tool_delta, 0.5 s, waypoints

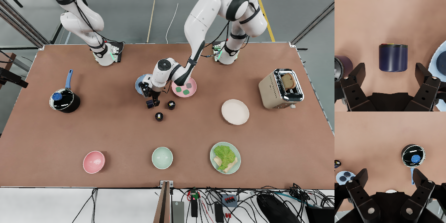R -614 447 278, -2 100 3, -99 -2 15, 88. L -125 861 385, -30 95 -14, -40 1 92, 79. Camera 940, -1 94 33, 100 1 0

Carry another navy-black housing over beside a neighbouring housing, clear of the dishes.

L503506556498502503499
